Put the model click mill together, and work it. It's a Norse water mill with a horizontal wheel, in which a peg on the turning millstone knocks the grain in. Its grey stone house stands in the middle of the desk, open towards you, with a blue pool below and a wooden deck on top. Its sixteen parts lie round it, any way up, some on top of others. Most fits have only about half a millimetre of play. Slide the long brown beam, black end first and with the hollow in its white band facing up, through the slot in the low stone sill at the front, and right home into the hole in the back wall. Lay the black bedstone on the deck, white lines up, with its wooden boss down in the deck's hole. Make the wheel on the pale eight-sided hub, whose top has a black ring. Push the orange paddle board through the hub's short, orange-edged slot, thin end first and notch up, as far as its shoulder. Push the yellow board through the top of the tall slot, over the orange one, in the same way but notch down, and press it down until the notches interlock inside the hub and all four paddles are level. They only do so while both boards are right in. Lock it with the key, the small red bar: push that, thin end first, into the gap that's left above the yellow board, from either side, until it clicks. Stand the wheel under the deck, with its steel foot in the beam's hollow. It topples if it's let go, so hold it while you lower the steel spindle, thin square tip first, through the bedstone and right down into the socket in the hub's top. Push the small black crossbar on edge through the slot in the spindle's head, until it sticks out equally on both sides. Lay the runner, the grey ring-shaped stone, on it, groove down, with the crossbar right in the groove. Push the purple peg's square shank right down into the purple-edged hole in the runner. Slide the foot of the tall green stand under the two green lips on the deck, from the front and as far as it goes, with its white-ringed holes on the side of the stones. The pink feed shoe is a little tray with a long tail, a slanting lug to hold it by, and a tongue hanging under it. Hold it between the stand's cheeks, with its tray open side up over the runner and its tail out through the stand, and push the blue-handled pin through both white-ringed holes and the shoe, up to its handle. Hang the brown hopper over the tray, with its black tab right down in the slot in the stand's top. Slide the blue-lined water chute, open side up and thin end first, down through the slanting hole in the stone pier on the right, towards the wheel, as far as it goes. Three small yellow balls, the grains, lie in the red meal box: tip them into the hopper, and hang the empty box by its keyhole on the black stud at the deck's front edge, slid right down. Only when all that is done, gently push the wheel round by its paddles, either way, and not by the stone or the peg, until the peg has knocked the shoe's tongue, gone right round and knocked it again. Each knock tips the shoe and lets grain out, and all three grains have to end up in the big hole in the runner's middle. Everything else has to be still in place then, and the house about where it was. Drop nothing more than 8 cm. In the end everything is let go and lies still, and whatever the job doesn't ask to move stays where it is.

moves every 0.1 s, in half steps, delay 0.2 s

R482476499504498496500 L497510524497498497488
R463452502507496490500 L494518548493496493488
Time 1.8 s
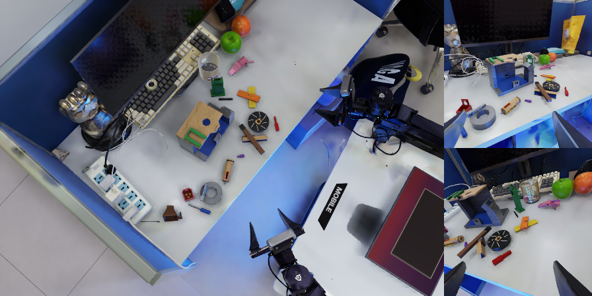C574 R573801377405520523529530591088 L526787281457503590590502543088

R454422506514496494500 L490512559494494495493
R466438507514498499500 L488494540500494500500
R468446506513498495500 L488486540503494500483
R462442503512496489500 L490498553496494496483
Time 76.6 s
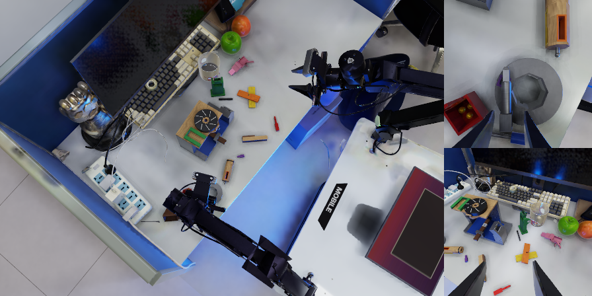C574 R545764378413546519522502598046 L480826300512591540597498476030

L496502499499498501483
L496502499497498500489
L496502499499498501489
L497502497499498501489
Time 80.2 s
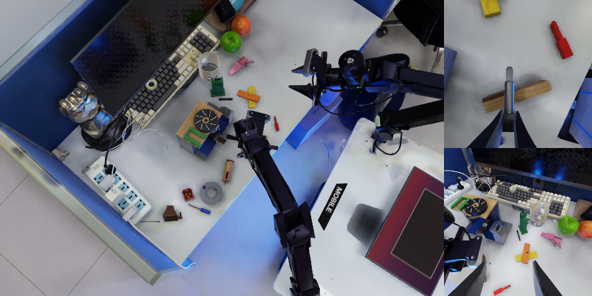C574 R545764378413546519522502598046 L522822351509590542597502476012

L516506533
L514508526
L512506522
L511502518
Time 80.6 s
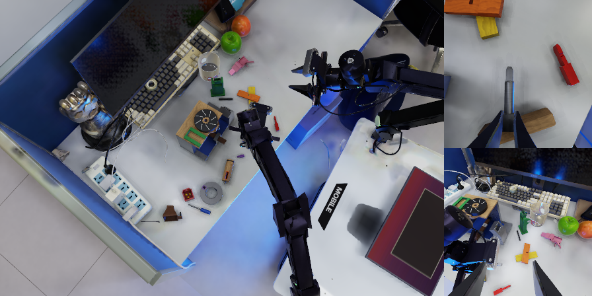C574 R545764378413546519522502598046 L524825358509590543597502476012

L511500518
L511500518
L511500518
L511498518
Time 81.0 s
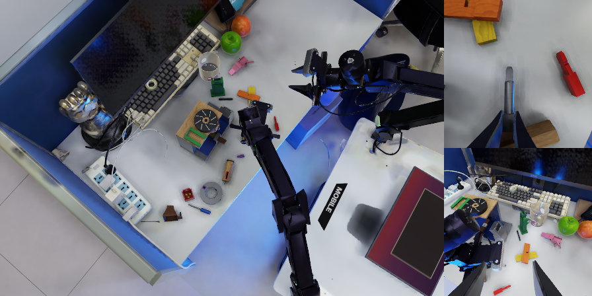C574 R545764378413546519522502598046 L524828361509590543597502476012

L511496512
L509494508
L507490507
L507490507
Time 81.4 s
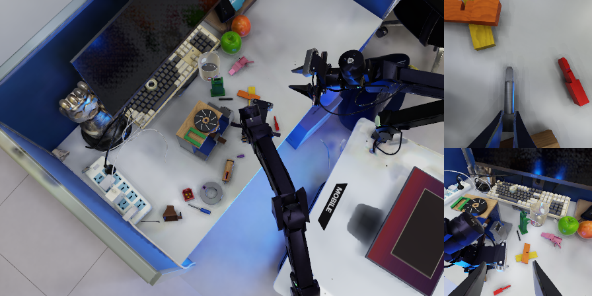C574 R545764378413546519522502598046 L525829363509590543597502476012

L509490505
L509492505
L507492504
L506494503
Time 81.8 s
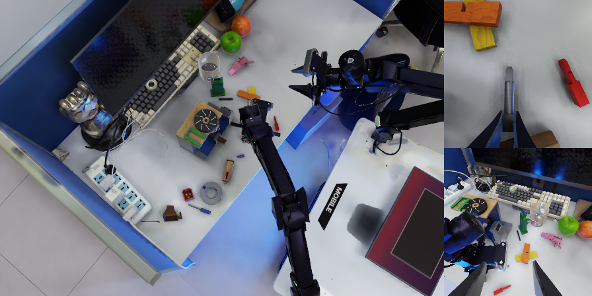C574 R545764378413546519522502598046 L525829363509590543597502476012

L504498501
hold
hold
hold
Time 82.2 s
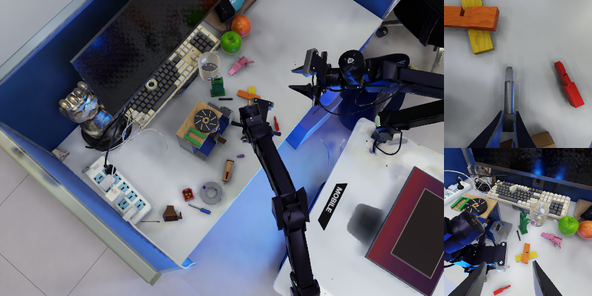C574 R545764378413546519522502598046 L526829364510589543597501475012

L500504500
L500510500503502500490
L500514500
L497512500
L494508503
L494510503
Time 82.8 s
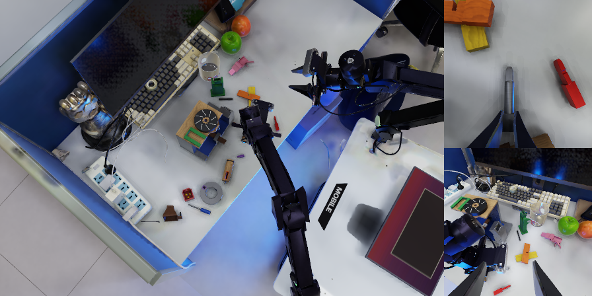C574 R545764378413546519522502598046 L526831363511589544597500475012

L496508502
L497506500
L497504500
L497504500
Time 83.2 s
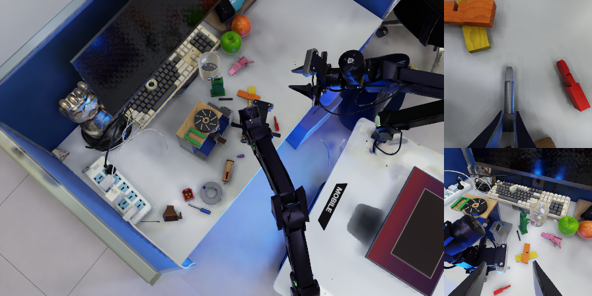C574 R545764378413546519522502598046 L526831364511589544597500475012

L497504500
L499504499
hold
hold
hold
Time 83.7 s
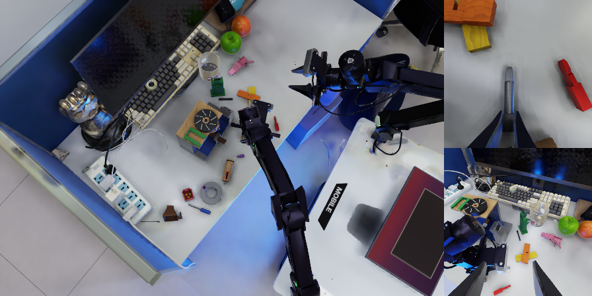C574 R545764378413546519522502598046 L526832364511589545597501475012

hold
L499502499500500500514
L499502499500500500512
L499500499499500501509
L499498501
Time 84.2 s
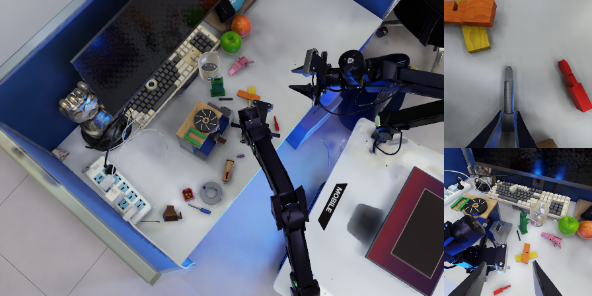C574 R545764378413546519522502598046 L526832364512589545597500474018

hold
hold
L498478490
L496460480
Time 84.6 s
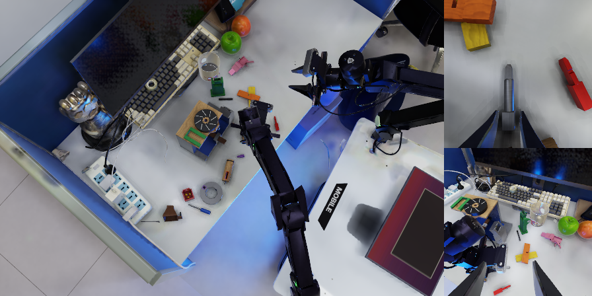C574 R545764378413546519522502598046 L525832363511589545597501474023

L493446475
L493444475
L489462452494500500510
L488474433487500502510
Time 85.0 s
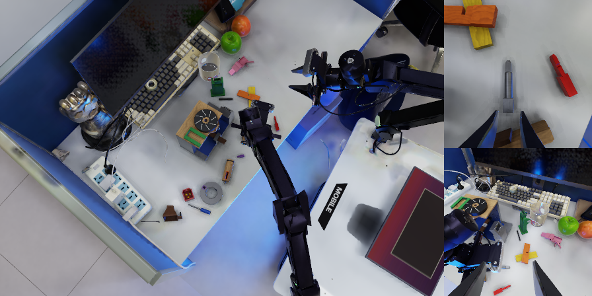C574 R545764378413546519522502598046 L525825361511589545597501474023

L487480428483498504506
L484488429479498505514
L484494423475498507514
L486500423473500506507
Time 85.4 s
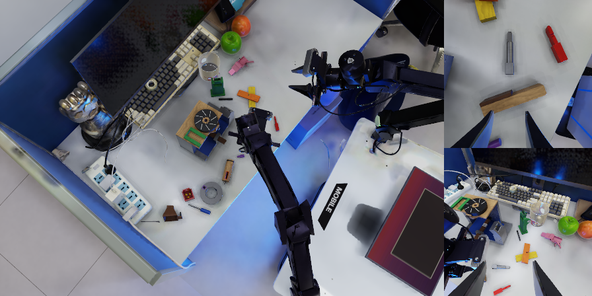C574 R545764378413546519522502598046 L522820349509592538597501475035

L477498425472500507500
L467498427471498506500
L469496439476498505500
L457496458476498505500
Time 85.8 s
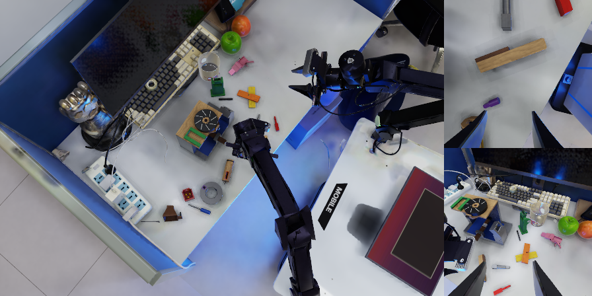C574 R545764378413546519522502598046 L519820336505598522597500475045

L450496471479500505500
L464502478483500504500
L468504482485500502500
L470502492487500502500
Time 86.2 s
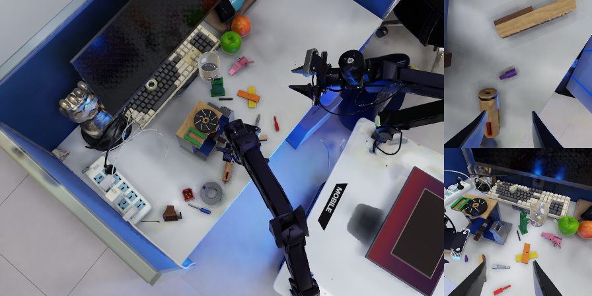C574 R545764378413546519522502598046 L511818330501600509597501476045

L480504492489500501500
L484506491490500499500
L484504491493500499500
L484506494493500499500
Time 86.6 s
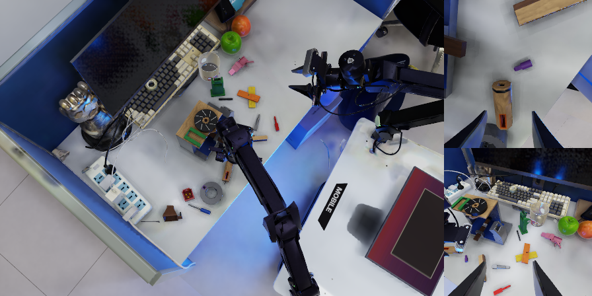C574 R545764378413546519522502598046 L505818329500600503597501476045

L484508494493500502500
L491508492494500500500
L495510493
L498512496
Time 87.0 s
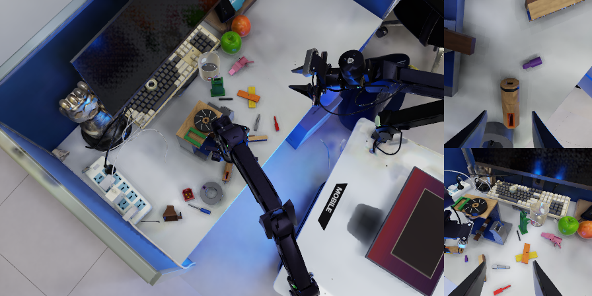C574 R545764378413546519522502598046 L502819329499600501597501476045

L497518497
L497516497
L498510496
L500506494
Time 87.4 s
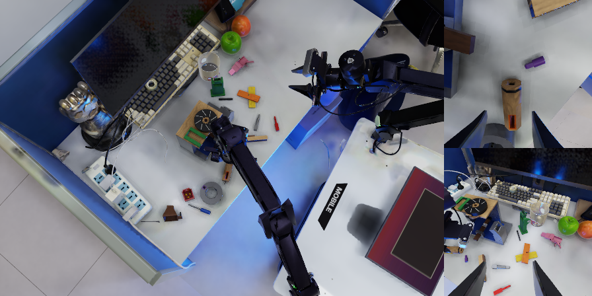C574 R545764378413546519522502598046 L502821329500600500597501476045

L501504496
hold
hold
hold
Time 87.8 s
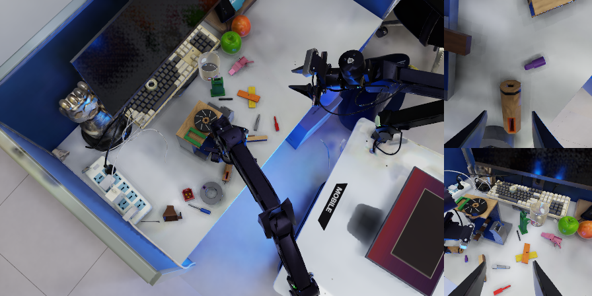C574 R545764378413546519522502598046 L502822329500600500597500475045

L500518497
L500532500499498499500
L499526501
L499524504
L499524501
L499524501
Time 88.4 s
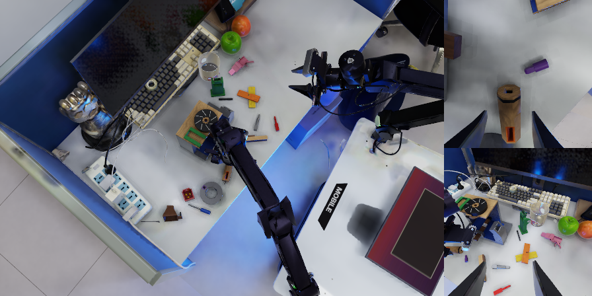C574 R545764378413546519522502598046 L502826328500600499597500476045

L500522500
L501516501
L501516501
L500518503
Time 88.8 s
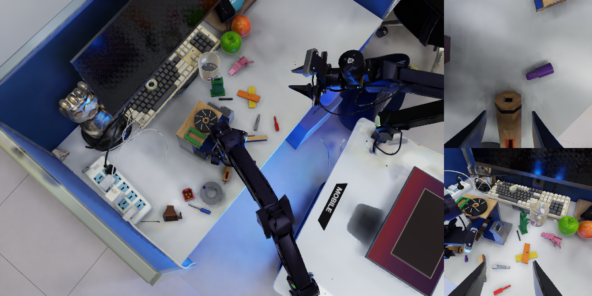C574 R545764378413546519522502598046 L502829328500600499597500476045

L499518501
L500514500
L500508500
L500504500500500500466
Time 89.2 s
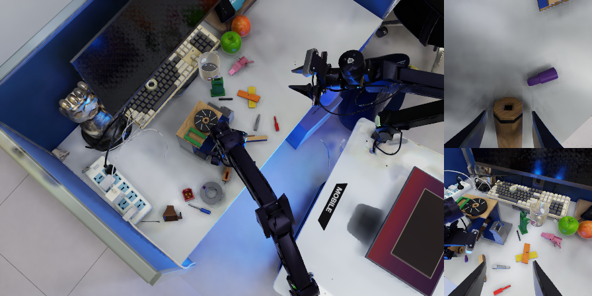C574 R545764378413546519522502598046 L502832329500600499597500476045

L500504500500500500466
L500504500500500500480
L500504500500498500487
L500504500500498500487
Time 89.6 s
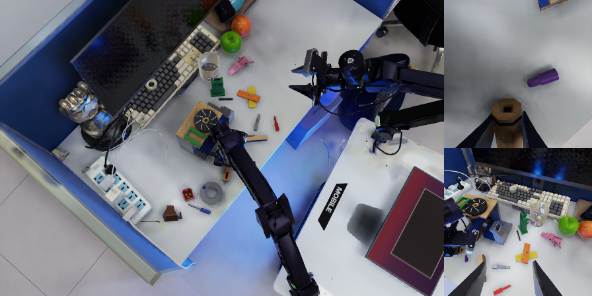C574 R545764378413546519522502598046 L502832329500600499597500476026

L501502501500500500487
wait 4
L499490499
L497476497499496501490
L499472499
L500472497
L501474496
L503474497500502500490
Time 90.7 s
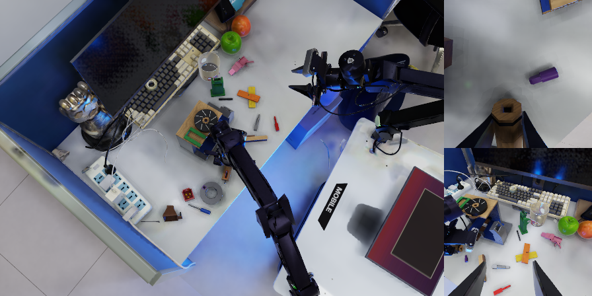C574 R545764378413546519522502598046 L501830329500600500597500477026

L507472498
L510470498500506500490
L514478499503506500490
L514490499503506500490
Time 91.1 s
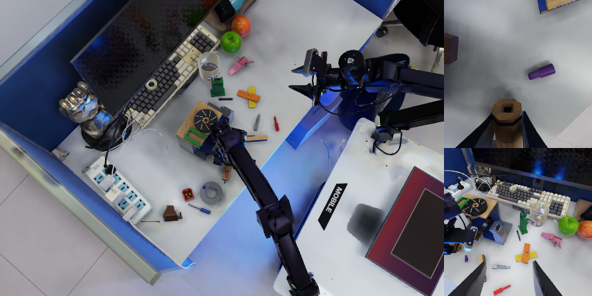C574 R545764378413546519522502598046 L502828329500600499597500477026

L511498499
L511498502
L511496502503504500490
L511496502
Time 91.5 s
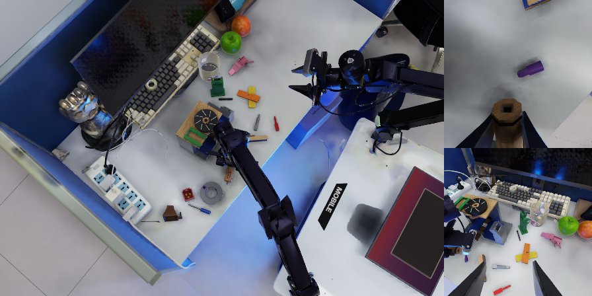C574 R545764378413546519522502598046 L504828328500600498597499475026

L507494504
L504490504
L502486504
L503486503
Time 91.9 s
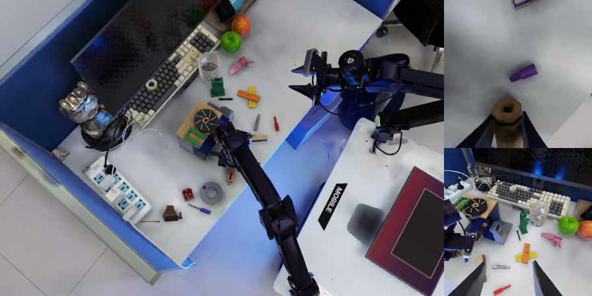C574 R545764378413546519522502598046 L506830327501600499597499474026

L501486501
L501486501
L501490501
L501494501
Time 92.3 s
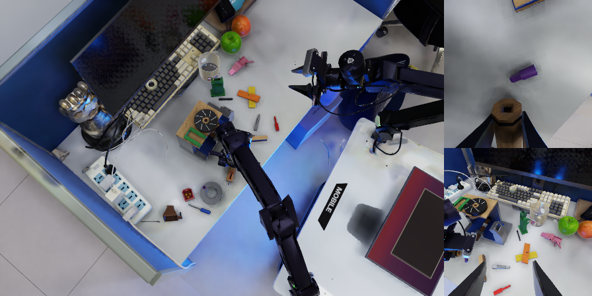C574 R545764378413546519522502598046 L506829328500600499597499474026

L503496500
hold
hold
hold
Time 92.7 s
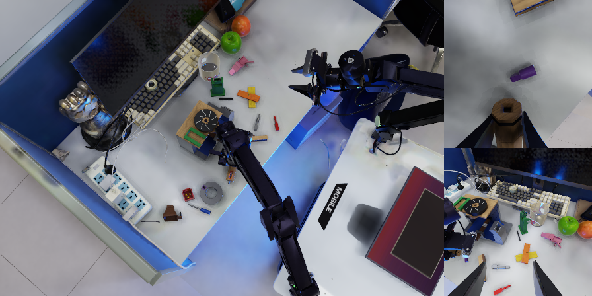C574 R545764378413546519522502598046 L506828328500600500596500473026

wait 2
L499506499
L497512497
L494514497
L494514500
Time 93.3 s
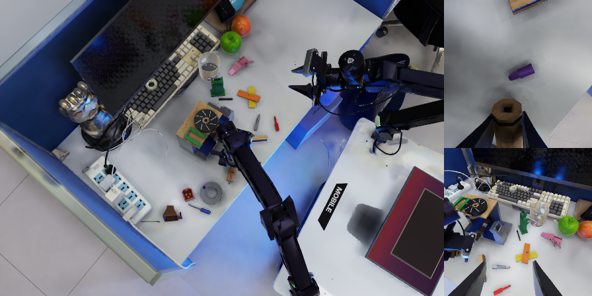C574 R545764378413546519522502598046 L506829328501600500596499473026

L496516502
L496518502
L497514500
L499512499
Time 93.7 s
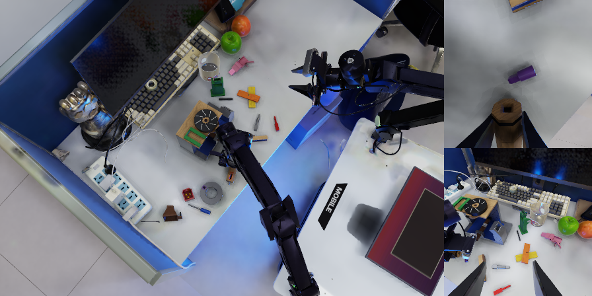C574 R545764378413546519522502598046 L506830328500600500596500473026

L499510499
L499510499
L499508499
L500508500
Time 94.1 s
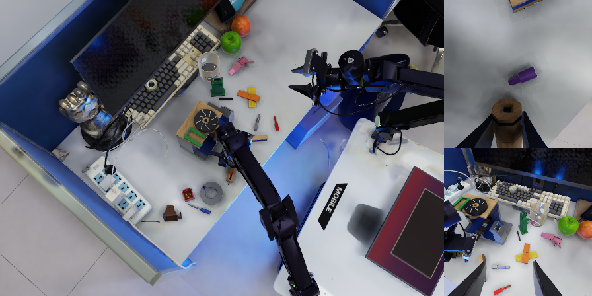C574 R545764378413546519522502598046 L506831328500600500596500473026

L500508500
L500506500
L500502500
hold
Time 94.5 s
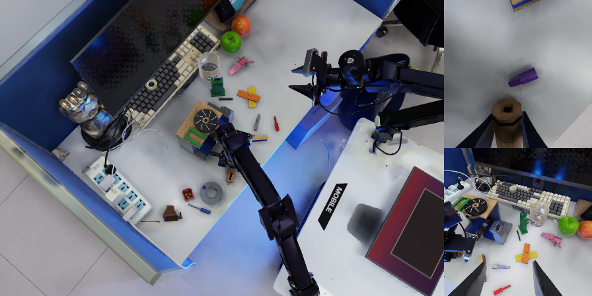C574 R545764378413546519522502598046 L506832328500600500596500473026

hold
L500500500500500500514
L500500500500500500512
L500500500500500500508
hold
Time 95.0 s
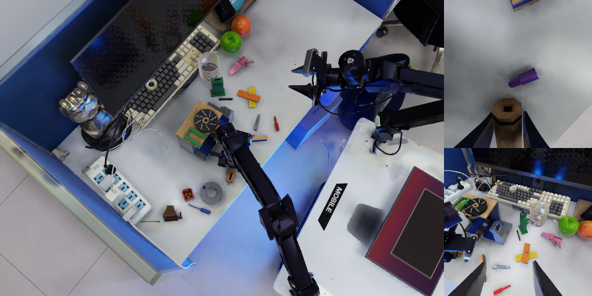C574 R545764378413546519522502598046 L506832328500600500596500473032

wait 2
L500478500
L500456500
L501442499
L503438497
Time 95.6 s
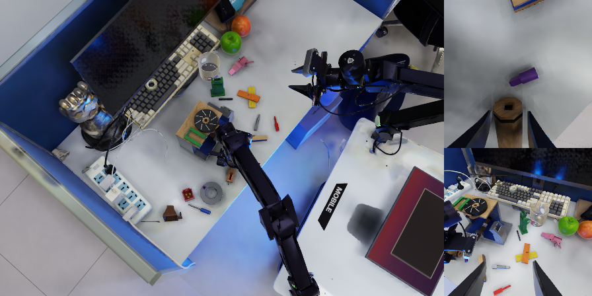C574 R545764378413546519522502598046 L505830328500600500596500473037

L500456492500500500509
L498476485499500501509
L496488483499500501505
L495490487
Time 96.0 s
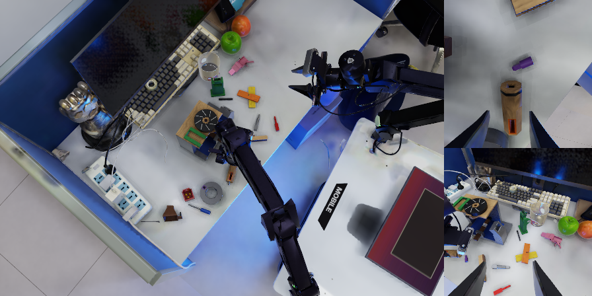C574 R545764378413546519522502598046 L505822327500600500596499473042

L494490495
L497492500
L497492500
L497492500
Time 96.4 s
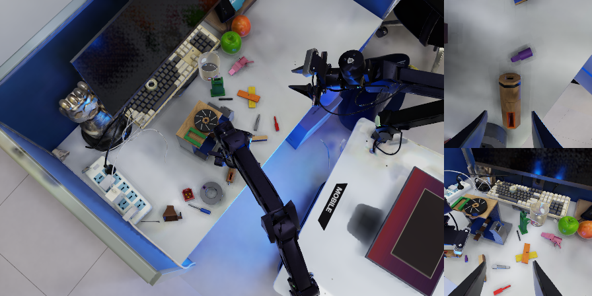C574 R545764378413546519522502598046 L505822325501600499596499474045

L497490500
L499492501
L499496501
hold
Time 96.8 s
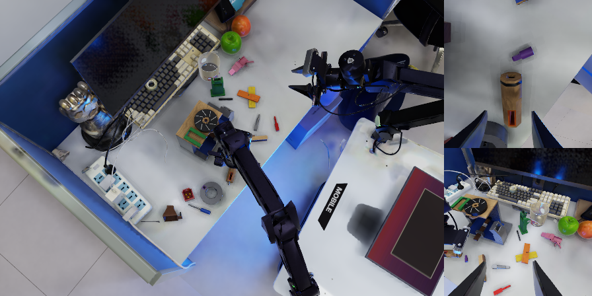C574 R545764378413546519522502598046 L505821325500600499596500474045

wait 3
L504516501
L507530504499498499500
L507532507
L503532506
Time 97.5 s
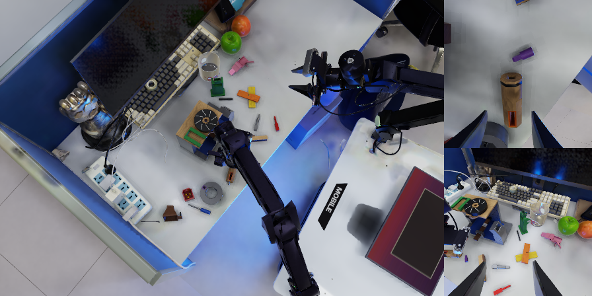C574 R545764378413546519522502598046 L505822325500600499596500473045

L500534500
L500530500
L497528500
L497522500
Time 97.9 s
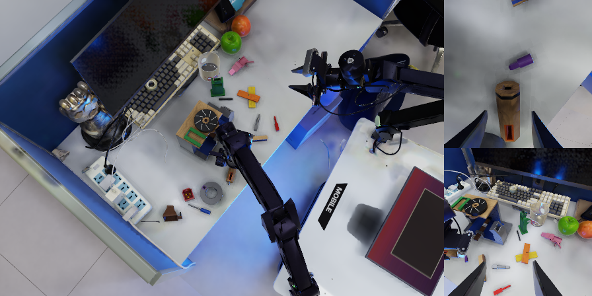C574 R545764378413546519522502598046 L506826326500600499596500473045

L499522499
L499524499
L499524499
L499518499
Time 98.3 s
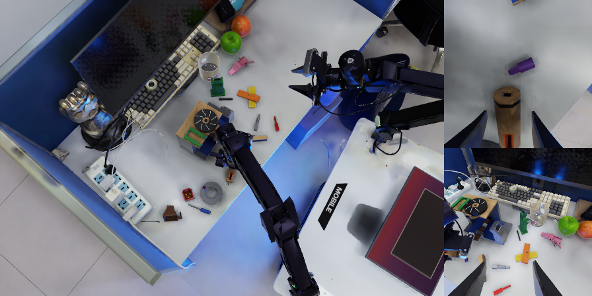C574 R545764378413546519522502598046 L506829326500600500596500473045

L500512497
L501512499501498499467
L500510497500498497467
L499504501501498499480
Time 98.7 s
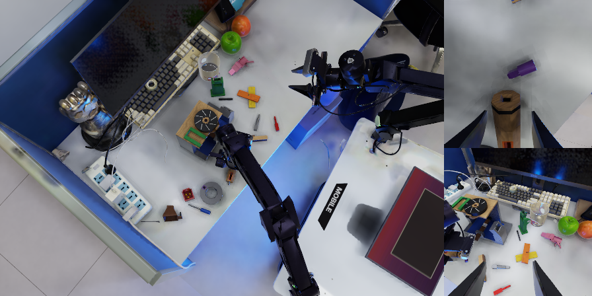C574 R545764378413546519522502598046 L506831326500600499596500473039

L499502501500498500487
L501504501500500500487
L500504500500500500487
L500504500
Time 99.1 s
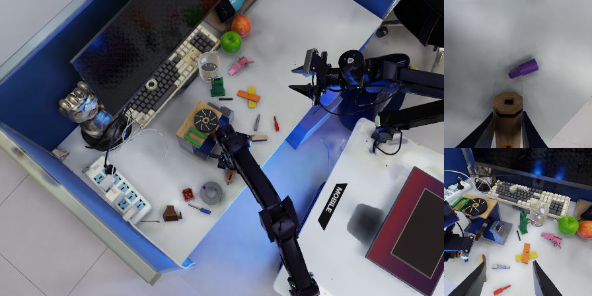C574 R545764378413546519522502598046 L505831326500600500597500474026

L501504499
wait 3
R495530506500504497500 L501484499
R489558512497506494500 L503466500
R485568513496506496500 L503454500
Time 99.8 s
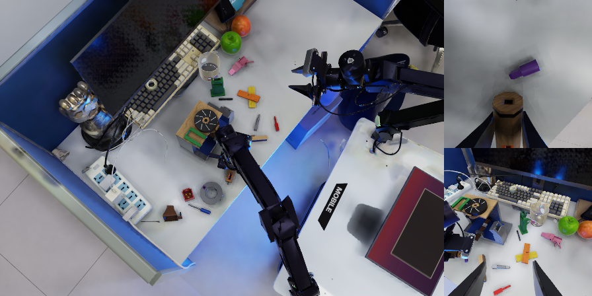C574 R545765378413546518522502598046 L505831326500600500597500474026

R484562515497508497500 L504450498513500498490
R482562516497510497500 L504450498524500495490
R485560516497510497500 L503454503529502494490
R484560515497510497500 L499458507532502494490
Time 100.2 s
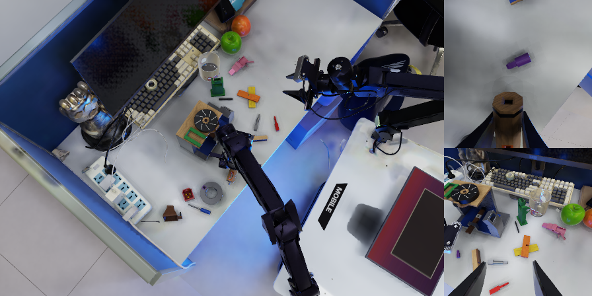C574 R542778380416551520525503597046 L506825325501600503597499474026

R482562516496510496500 L502460507531502493490
R484560515496510496500 L502462510531502493490
R487560515497510494500 L505462510532502494490
R485564516498510496500 L505462510534502493490
